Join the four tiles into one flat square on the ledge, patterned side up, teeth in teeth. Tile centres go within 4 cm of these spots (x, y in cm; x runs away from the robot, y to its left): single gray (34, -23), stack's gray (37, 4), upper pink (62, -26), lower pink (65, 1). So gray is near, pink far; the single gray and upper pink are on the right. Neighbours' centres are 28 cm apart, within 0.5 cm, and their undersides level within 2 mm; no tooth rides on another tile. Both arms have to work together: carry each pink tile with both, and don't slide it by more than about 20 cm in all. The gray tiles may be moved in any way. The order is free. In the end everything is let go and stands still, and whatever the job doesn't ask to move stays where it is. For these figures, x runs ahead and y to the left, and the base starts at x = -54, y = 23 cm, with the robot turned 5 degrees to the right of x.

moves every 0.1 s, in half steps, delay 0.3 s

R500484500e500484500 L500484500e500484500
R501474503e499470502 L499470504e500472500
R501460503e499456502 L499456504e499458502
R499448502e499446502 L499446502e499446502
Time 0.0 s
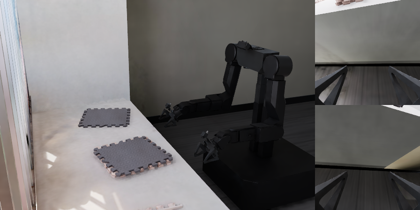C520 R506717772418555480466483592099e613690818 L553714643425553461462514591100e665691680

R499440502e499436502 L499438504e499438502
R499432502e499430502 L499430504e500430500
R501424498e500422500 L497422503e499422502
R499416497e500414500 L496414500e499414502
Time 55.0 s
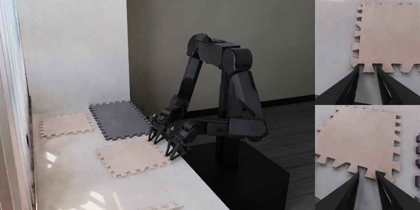C520 R490692647448570451433501574041e526669744 L511692607438570466453501588042e614655608

R499502502 L502502501
R498504506 L501504503
R498502506 L501504503
L501502503
R502498501500500500460 L502500501501498498460
R503498499498500499460 L503500499500498500460
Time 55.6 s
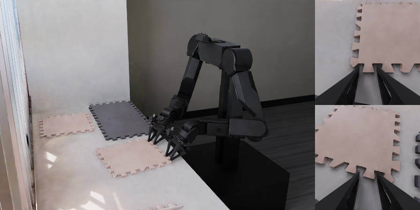C520 R490693648448571452433501574041e526669745 L511693608438571466453501588042e614655608

R503498499498500499473 L500498500499500502473
R503498499500500500477 L501498498500500500476
R503498499501500498477 L501498498500500500476
R503498499498500499477 L501498498500500500476
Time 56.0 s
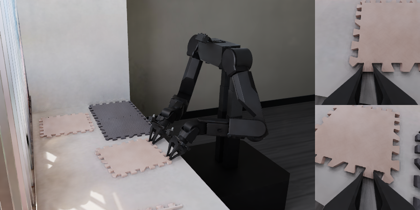C520 R490693648448570452433501574024e526669745 L511693608438571466453501588025e614655608

R501486498 L501488498
R501476498 L501478498
R501458498 L500458500
R499442497e470482495 L496442499
R494448493e472484496 L493450497
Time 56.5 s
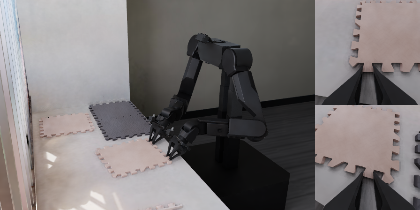C520 R490693649449571452433501574024e525668745 L512693608439572467453501588025e614655608

R486460491495498507490 L490462494495502507490
R494478493 L493478495
R495482496 L495480496
R495480496 L495480496
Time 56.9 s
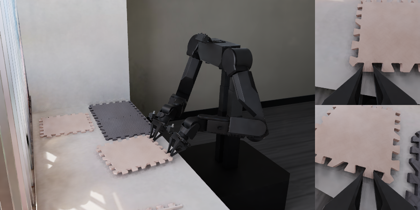C520 R491688649449572453433501574024e523667745 L512688608439572467452500588025e614654607

R495482496 L495480496
R495484496 L495484496
R494488498 L496488499
R496492499 L498494499
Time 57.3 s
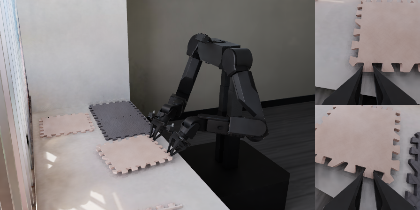C520 R490687649449572453433501574024e523667745 L512687608439572467453500588025e614654607

R498494499 L498496499
R498496499
hold
hold
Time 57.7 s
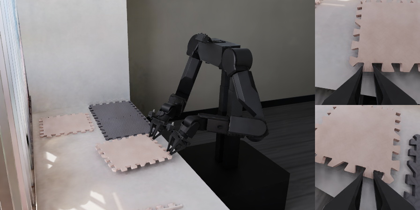C520 R490686648449571452433501574024e522667745 L511686608438571466453501588025e613653606

hold
R488488504 L488490504
R475478510 L473480509
R436468522499504502490 L433472519500502500490
R406468533499506502490 L403474529502504501490
R392484542502508501490 L385488537503504503490
R394500543503508499490 L388502536502504501490
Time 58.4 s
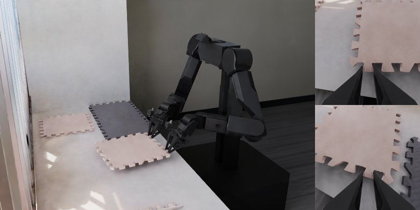C520 R487683649449571452432501574024e520665746 L508683608438571466454502589025e609653606

R399512540503510497490 L394518536503504497490
R399512540503510497490 L392516536
R397510540503508499490 L392514536503502497490
R394510541503508499490 L389514537503504497490
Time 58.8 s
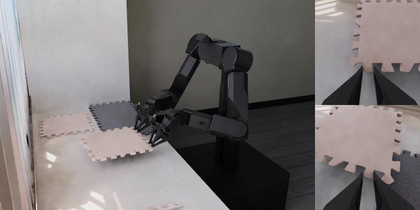C520 R468679656446570452434501575024e510660751 L487679614436570469457501590025e589656608

R397510540503508497490 L392516536
R399512540504510495490 L394518536504502495490e403488553
R398514542503510497490 L393518538504504495490
R398514542503510497490 L394520536504502495490
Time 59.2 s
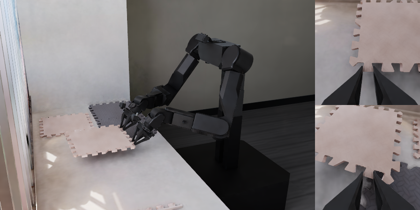C520 R448679662444569454437500577023e503655755 L466679620434570471460501592025e570655615

R397522544503508497490 L396526537502502494490
R398530542502508494490 L396534537502502494490
R428546537505508493490 L426550531503502493490
R452554529505508493490 L457558522503500493490
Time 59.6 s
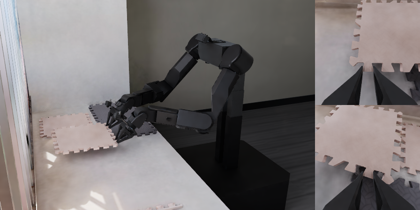C520 R426679669442568456440500580023e496648755 L442679626432569473464501593025e550650624

R482556519503506493490 L488556508503498493490
R497552514503504493490 L505552504504498491490
R501534509502504494490 L506534500502498494490
R502530511502504494490 L506530502502498494490
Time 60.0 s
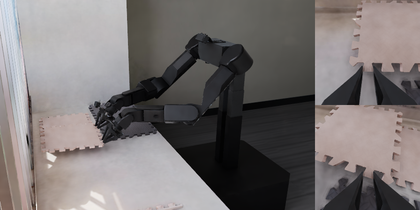C520 R414684674441569458442499581023e491643754 L429685631432569475466500594025e538644631

R503524510 L507524503504496495490
R503522510 L508520501504496495490
R503520508 L507518503
R503520510 L507520503
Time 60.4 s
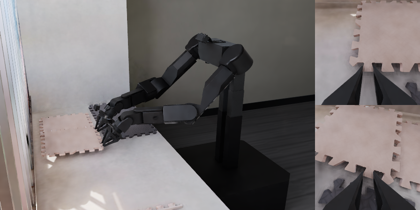C520 R414687674441569459442499581023e492643753 L429687631432569475467501594025e537644633

R503520510 L507520503
R503520510 L507520503
R501514509 L507514503
R501510509 L506510502
R502508507 L504508501
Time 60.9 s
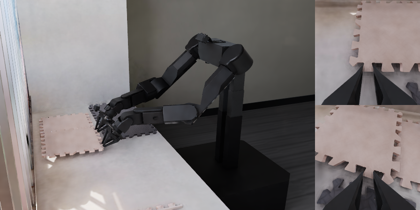C520 R414688674442570459442499581023e492643753 L429688631433570476467501594025e537644633

R500506504 L503506503
L504504501
hold
hold
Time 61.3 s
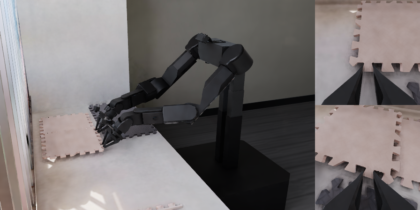C520 R414689675442571459442500582024e492643753 L430689631433571476466500594025e537644633

hold
hold
hold
hold
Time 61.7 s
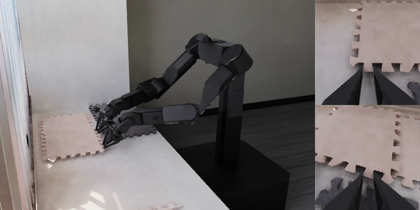C520 R415689675442571460443500582024e492643752 L430690631434571476466500594025e537644633

hold
R500498500500500500519
R500498500500500500519
R500498500502500501518
R507502494 L494490500
R506500496 L494490500
